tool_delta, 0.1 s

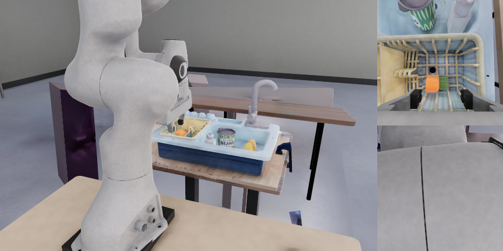R -46 368 924, 1 100 1, -41 1 -91, 60. Camera 467, 0 37 93, 100 1 0

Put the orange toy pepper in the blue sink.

R503492522498499500499
